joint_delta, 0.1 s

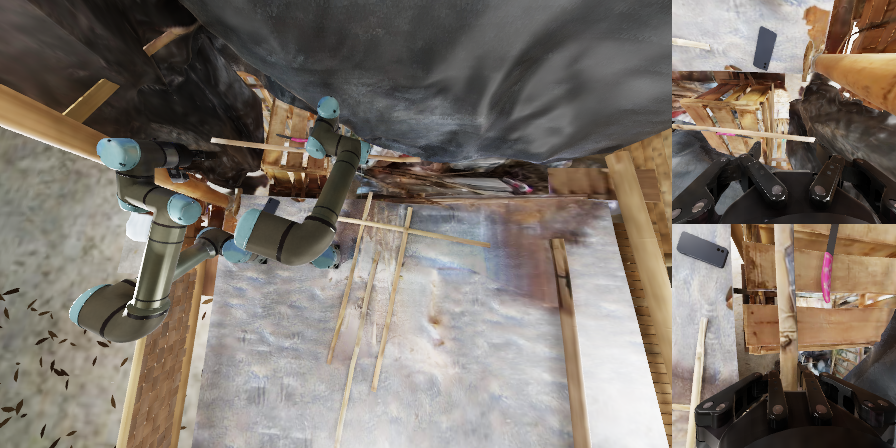R joints 74 -87 104 -109 -87 77, 525 -204 217, 5 5 -100, 100 -3 5, 28. L joints 72 -127 111 -103 -82 -16, 374 271 420, 48 0 -88, -1 100 0, 88. Camera 21 -292 1103, 15 4 -99, 6 -100 -3

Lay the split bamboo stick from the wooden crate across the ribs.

R488491508500500488473
